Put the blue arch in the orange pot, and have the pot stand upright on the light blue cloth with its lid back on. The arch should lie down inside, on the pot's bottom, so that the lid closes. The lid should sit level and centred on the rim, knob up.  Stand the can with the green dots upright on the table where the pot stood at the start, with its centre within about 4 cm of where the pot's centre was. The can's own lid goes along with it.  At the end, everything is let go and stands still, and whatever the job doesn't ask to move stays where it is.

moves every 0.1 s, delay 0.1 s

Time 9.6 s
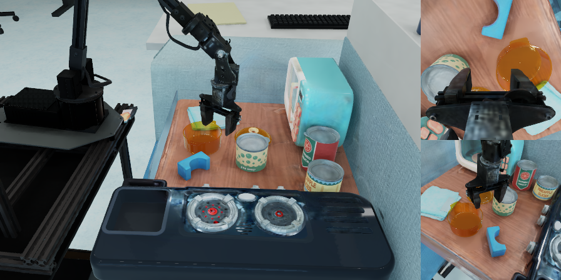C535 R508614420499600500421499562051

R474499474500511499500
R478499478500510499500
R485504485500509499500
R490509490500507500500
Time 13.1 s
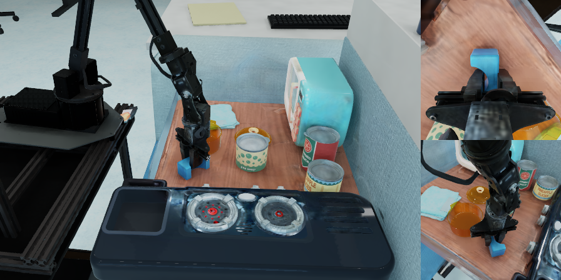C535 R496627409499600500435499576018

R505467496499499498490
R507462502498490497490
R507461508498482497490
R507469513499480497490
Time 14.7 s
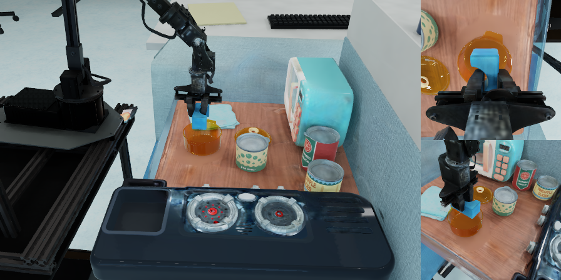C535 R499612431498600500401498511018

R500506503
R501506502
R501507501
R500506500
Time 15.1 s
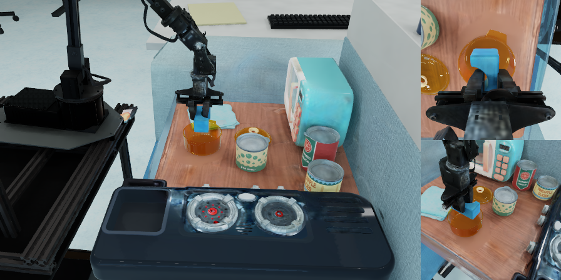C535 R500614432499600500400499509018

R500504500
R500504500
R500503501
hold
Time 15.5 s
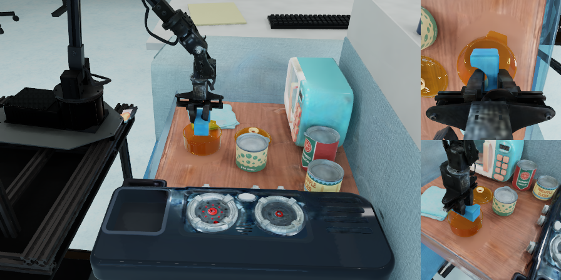C535 R500616432499600500400499508018

hold
hold
R501503501
R500506500
R499505500
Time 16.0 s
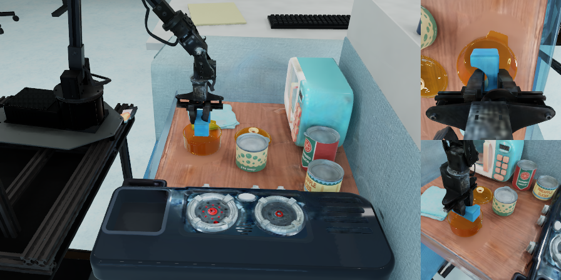C535 R500617432500600500400500508018

R499504500
R500506501
R500508500
R500508500
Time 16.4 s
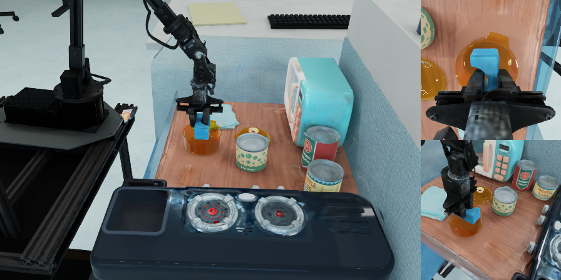C535 R500619432500600499400500507018

R500506500
R500506501
R500507501
R499506501
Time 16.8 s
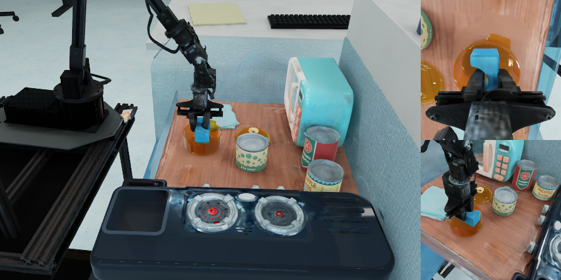C535 R500621432500600499400500507018

R500506501
R500507501
R499507501
R499506500
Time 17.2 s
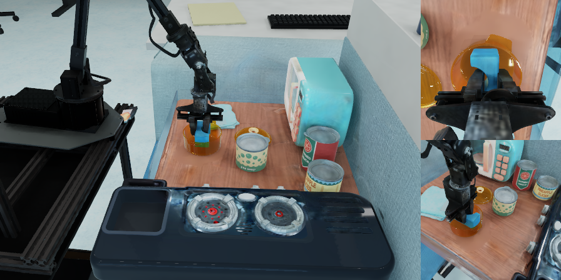C535 R500624432499600499400499507018

R500507500
R500506501
R499505501
R500505501
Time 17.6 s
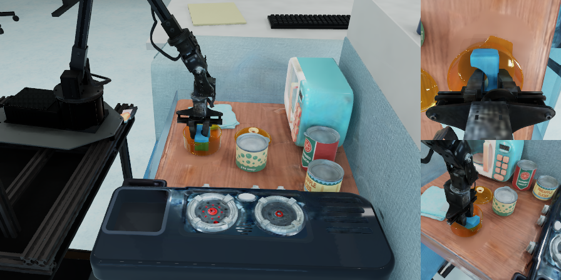C535 R500626432499600499400499507018

R500503501501500500514
R500501500500500501511
R500500500500501500509
hold
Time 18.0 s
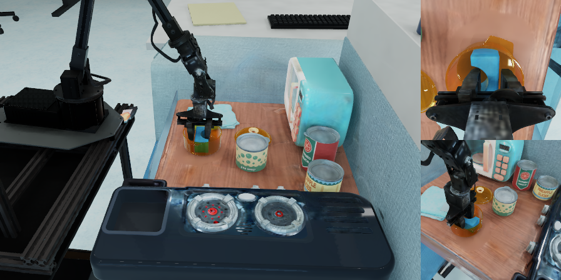C535 R499627432499600500400499506028

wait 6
R503491498
R505483495499502499500
R506475496500502498500
R507471497
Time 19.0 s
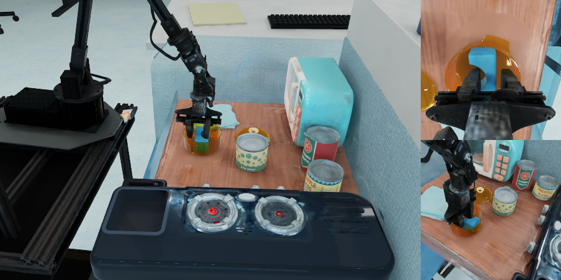C535 R499625432498600500400498508028

R516480497500499500500
R524491495499498502500
R528500495499498503494
R527505495500499504494
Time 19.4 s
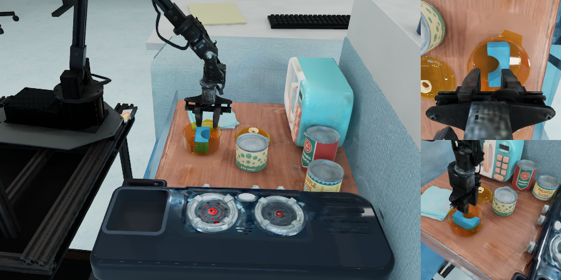C535 R505618432497600500400497508027

R521511496
R512516497501501500500
R503517501
R499515504500499500500
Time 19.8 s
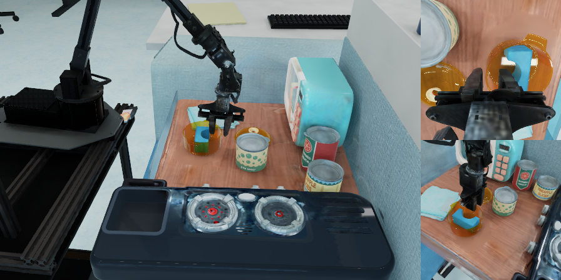C535 R511623431492600500401492507022

R499510504
R500506502
R500502500501499500478
R501501501501499500478
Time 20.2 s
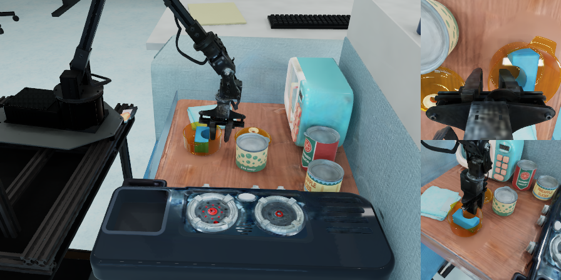C535 R511627431493600500401493507017

R501500501500500500490
hold
hold
hold
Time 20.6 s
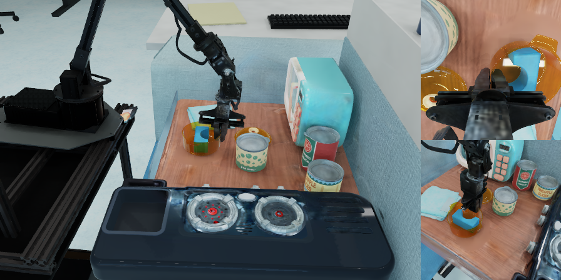C535 R511627431493600500401493507004

R502491497500501499497
R505481493499502498497
R505477503499500498497
R506474514500498498497
R507484526500495499497
R508495535499494499497
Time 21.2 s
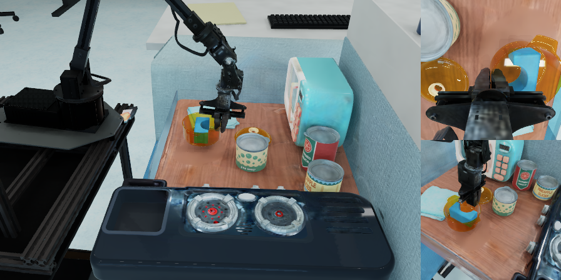C535 R512621434492600501401492508004

R506499528499495500497
R505500528500495500497
R507499532500496500497
R508498537500495500497
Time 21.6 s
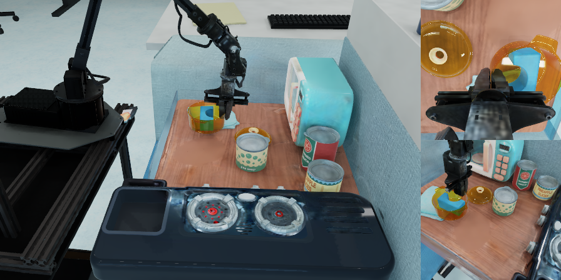C535 R514620445493600500400493502004

R505499525500496500497
R504499520499497499497
R505498521499498499497
R506498521500497499497
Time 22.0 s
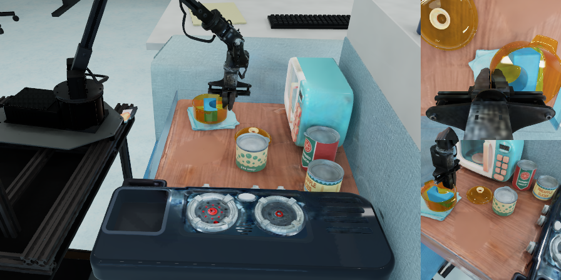C535 R516620456493600499400493498004

R503498514500497500497
R503502508500498499497
R505505506
R505504505
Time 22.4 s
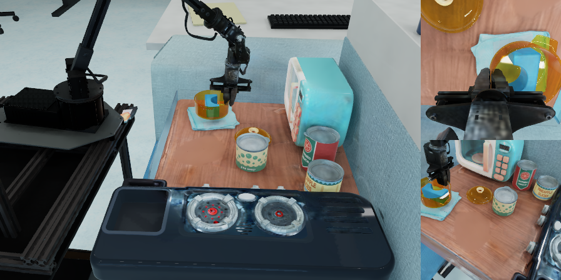C535 R517621461492600499400492495004

R502504503
R501503501
R500504501
R499506500501500500497
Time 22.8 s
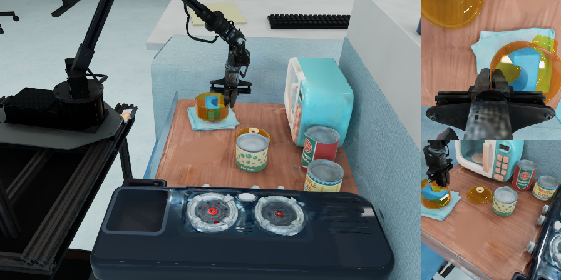C535 R517623462493600499400493494004

R499504500
R499504499
R500503500
R500502500
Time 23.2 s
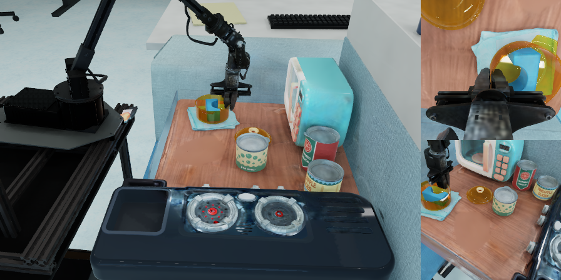C535 R517625462493600499400493494004

hold
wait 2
R501499500500500500517
R500500500500500500517
R500500500500500500513
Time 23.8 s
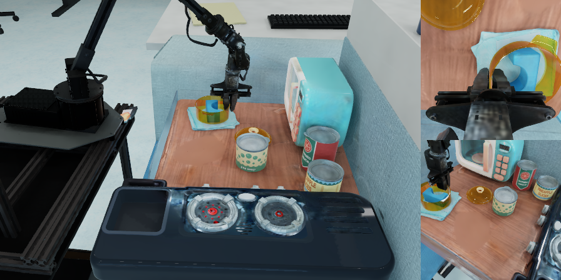C535 R517625462493600499400493494012

hold
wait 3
R502491500500500499500
R504482500
R505472495500501498500
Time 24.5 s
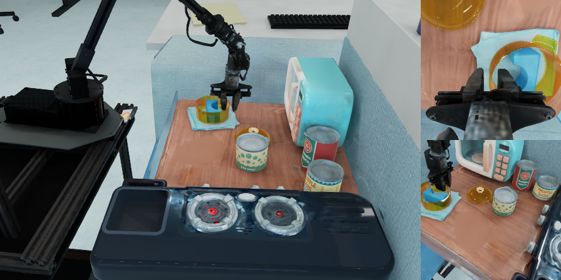C535 R517625462493600499400493494020

R506464490
R505467482
R504473475499500498500
R504484466499501498500
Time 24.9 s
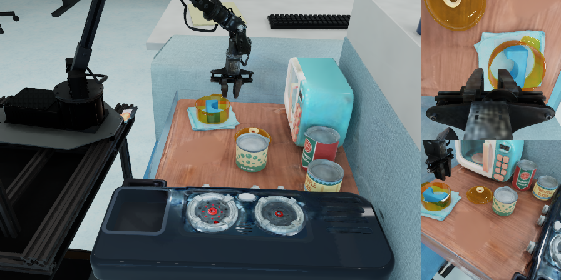C535 R518614459494600500400494493020

R504492461499501497500
R504497464499502497500
R504497464499502497500
R504498462500501497500
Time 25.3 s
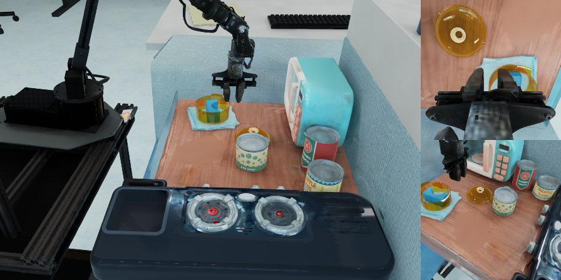C535 R519611447495600500400495494020

R503498462500502497500
R503500462500502498506
R502501461499502499506
R501502461
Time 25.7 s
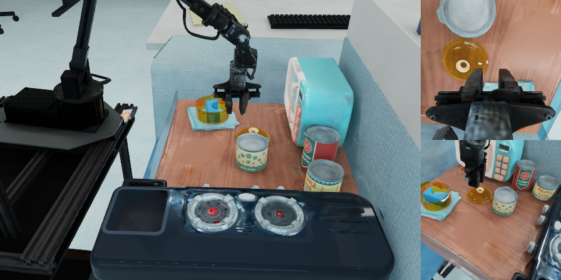C535 R520611433497600500400497493023

R502502464
R503500469500501499500
R504500475500501498500
R504498483
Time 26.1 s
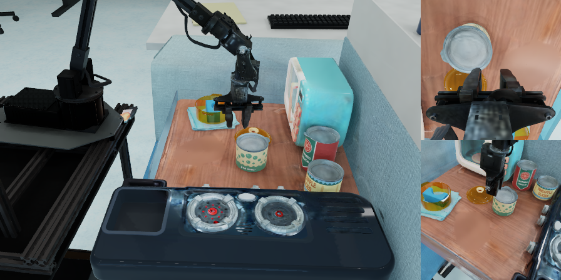C535 R520612421497600500400497493025

R504500486
R503502487
R502502490
R502503496
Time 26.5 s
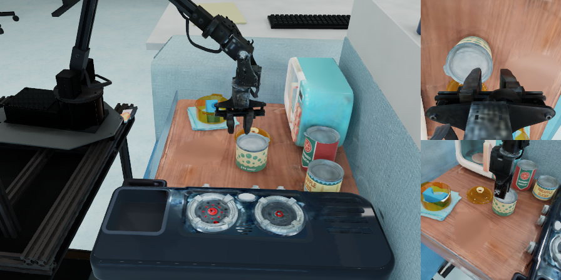C535 R520612416498600500400498494025

R501505501
R500506503500499500500
R499507503
R499506503
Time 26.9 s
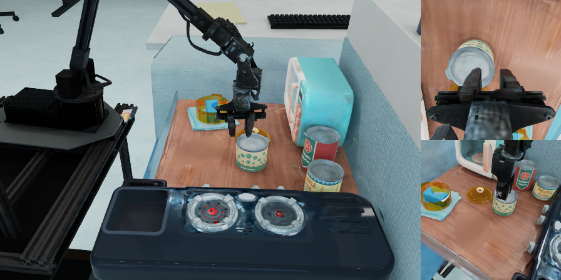C535 R521613415500600500400500494025

R499505502
R500505501
R500504501
R499503501
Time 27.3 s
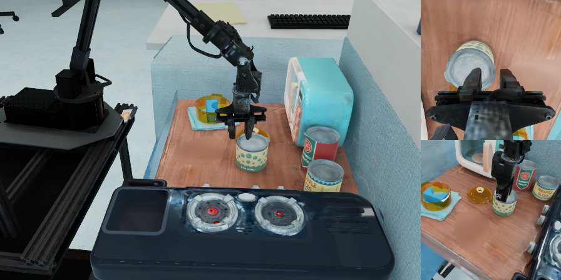C535 R521614415500600500400500494025

R499502501
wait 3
R500505501
R500510500
R499513500
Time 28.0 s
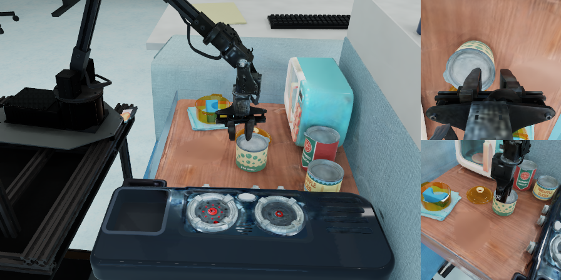C535 R521616416500600500400500494025

R498512500
R499508500
R499506501
R500503501500499501475
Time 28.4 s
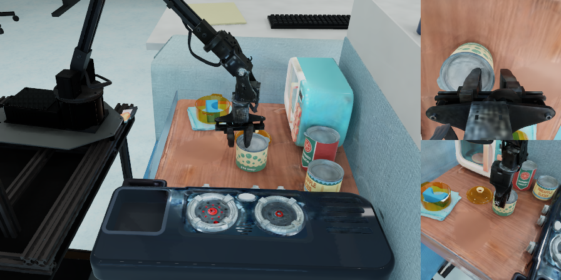C535 R521620416500600500400500495025

R500501500500499501475
R500501500500500500487
R500501500500500500492
R499501500500500501492
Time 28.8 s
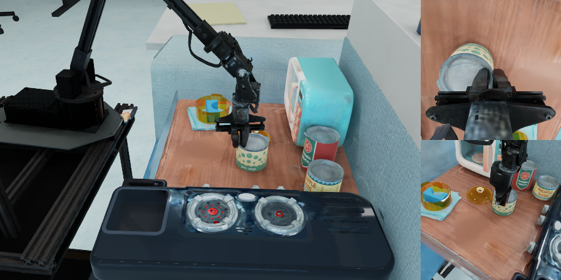C535 R521620416500600500400500495008

R499501500500500501492
R501491496499501500492
R502480492498502499492
R496479499499501499492
R491481507499499499492
R481487513499499498492
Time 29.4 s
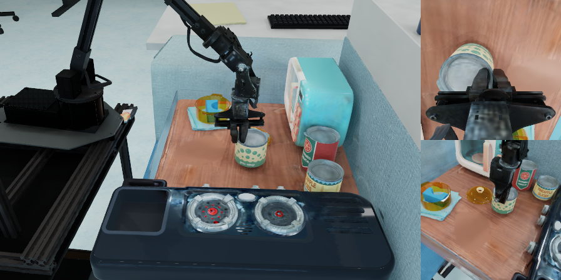C535 R520617416499600500400499495008

R471494517
R480495513499499497492
R481494512499499497492
R475495514
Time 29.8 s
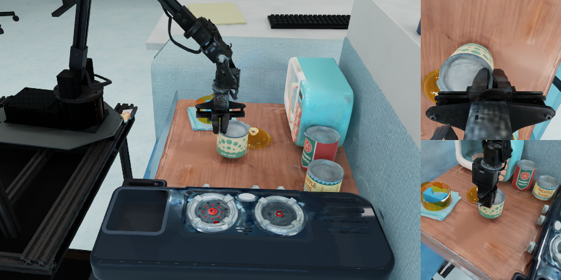C535 R510615422498600501400498495008

R471495518
R483495511
R486495509
R485496509
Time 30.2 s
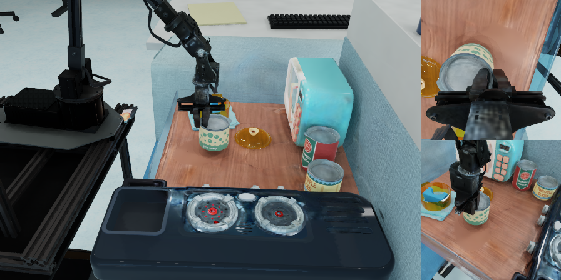C535 R500615428498600501400498495008

R484496510
R492496505
R496501503500499499493
R497505502
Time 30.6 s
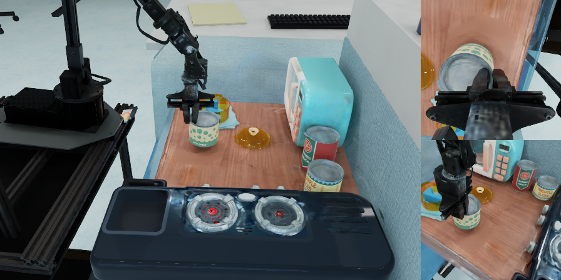C535 R495615431498600500400498495008

R496506502500500500493
R497503501
R499505500
R501506500
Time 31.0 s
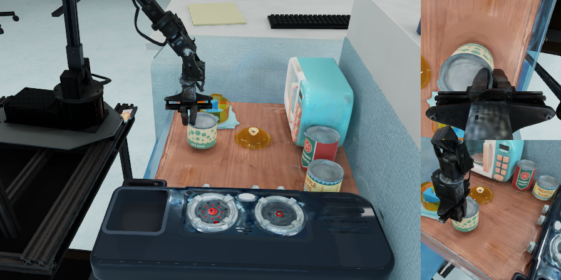C535 R494617431499600500400499494008

R500507500
R500505500500499500493
R500504500
R500503500
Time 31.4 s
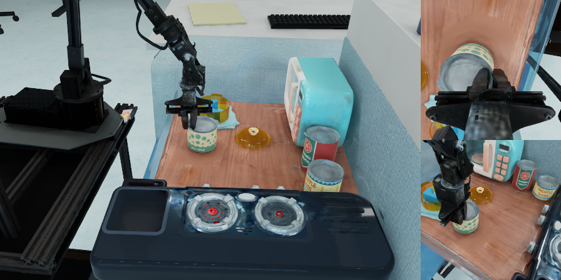C535 R494619431498600500400498494008

hold
hold
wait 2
R500501500500501500517
R500500500500500500517
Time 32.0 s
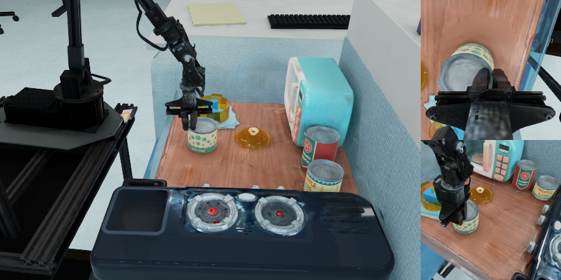C535 R494620431499600500400499494009

R500500500500500500513
hold
hold
hold
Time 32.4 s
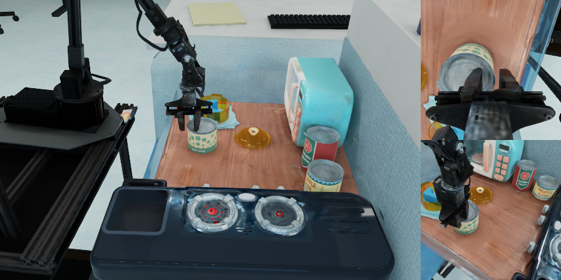C535 R494620431499600500400499494023

hold
R502491497499501499500
R504482495499502498500
R509480499
R514481504500499498500
R526490506499497500505
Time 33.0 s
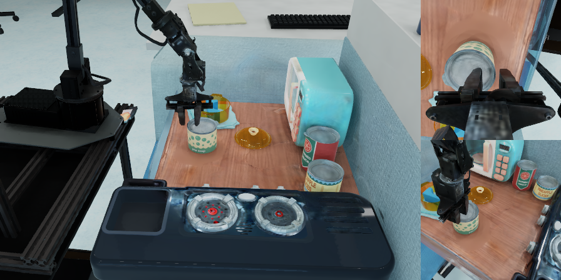C535 R495616432499600501400499495023

R535497506499498501505
R526502504
R524503504499498501510
R531500506499498501510
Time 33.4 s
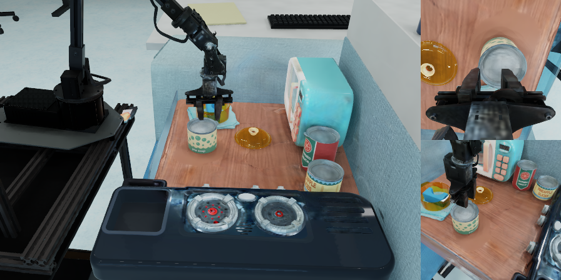C535 R506614434499600501400500494030

R538500507499498500506
R525501504
R523502504499499501505
R529501505498499501505
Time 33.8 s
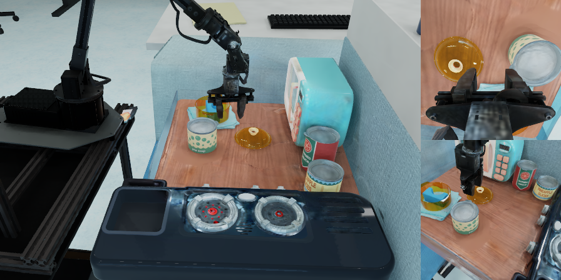C535 R518614436500600501400500492038

R533501505
R518502503
R513506501499499500500
R513509501
